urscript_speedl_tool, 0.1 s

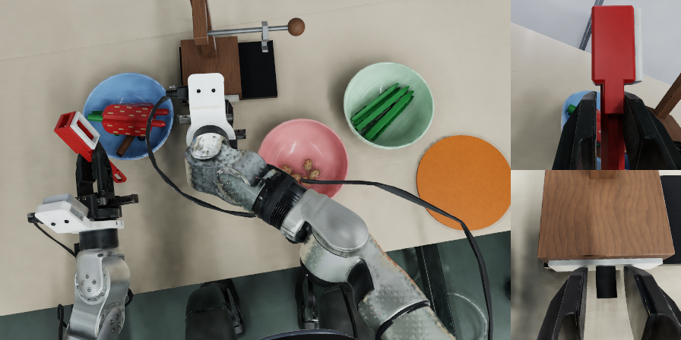R -64 791 249, -2 71 70, 100 0 4, 26. L -217 699 159, -12 -6 99, 92 -39 9, 15. Camera 816, 0 98 19, 100 0 0

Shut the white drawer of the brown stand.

speedl(in_tool([0.003, -0.009, -0.023, 0.02, -0.04, 0.00]), a=5) # right
rq_move(171) # right
speedl(in_tool([0.000, 0.000, 0.000, 0.00, 0.00, 0.00]), a=5) # left
rq_move(255) # left
